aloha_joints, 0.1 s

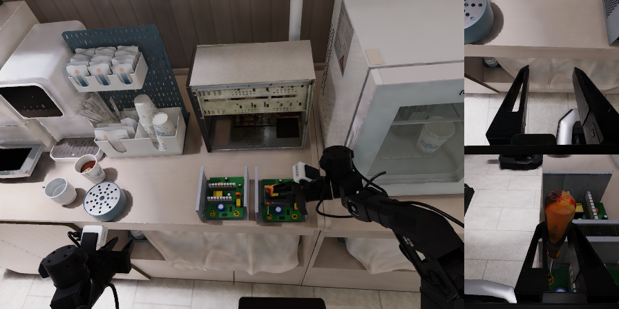R joints 26 118 -71 -18 60 -26, 348 -2 158, 1 97 -23, 100 -1 0, 20. L joints 23 57 -37 17 -21 14, 224 358 168, 82 -2 -58, -3 -100 0, 38. Camera 0 6 845, 56 12 -82, 4 -99 -12
[0.410, 0.994, -0.640, 0.288, -0.368, 0.238, 0.37, 0.458, 2.054, -1.247, -0.306, 1.044, -0.449, 0.20]

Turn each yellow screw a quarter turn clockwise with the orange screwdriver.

[0.410, 0.994, -0.640, 0.288, -0.368, 0.238, 0.38, 0.459, 2.061, -1.231, -0.320, 1.031, -0.442, 0.00]
